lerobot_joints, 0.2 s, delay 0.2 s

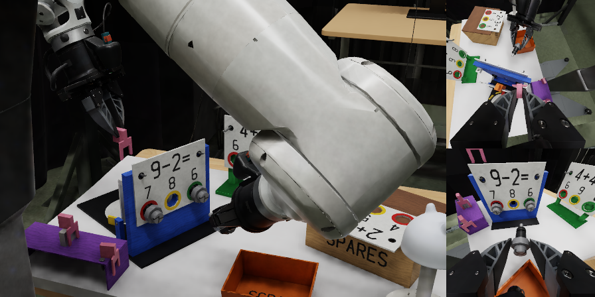R joints -110 -38 74 -95 20 3 33, 320 -207 107, 43 63 -65, 82 -57 -1, 34. L joints 8 -48 17 -103 -40 32 -39, 346 12 239, -8 -45 -89, -98 17 0, 9. Camera -434 -465 611, 86 30 -42, 33 -94 0
{"right_j1.pos": -109.8, "right_j2.pos": -38.5, "right_j3.pos": 74.4, "right_j4.pos": -94.9, "right_j5.pos": 20.4, "right_j6.pos": 3.2, "right_j7.pos": 32.7, "right_grip.pos": 43, "left_j1.pos": 7.5, "left_j2.pos": -48.2, "left_j3.pos": 17.3, "left_j4.pos": -103.1, "left_j5.pos": -39.5, "left_j6.pos": 31.6, "left_j7.pos": -39.4, "left_grip.pos": 12}

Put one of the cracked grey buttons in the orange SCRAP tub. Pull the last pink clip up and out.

{"right_j1.pos": -118.9, "right_j2.pos": -33.6, "right_j3.pos": 79.7, "right_j4.pos": -100.9, "right_j5.pos": 22.8, "right_j6.pos": 12.8, "right_j7.pos": 26.0, "right_grip.pos": 0, "left_j1.pos": 10.2, "left_j2.pos": -40.0, "left_j3.pos": 13.2, "left_j4.pos": -113.0, "left_j5.pos": -47.3, "left_j6.pos": 41.5, "left_j7.pos": -27.9, "left_grip.pos": 0}
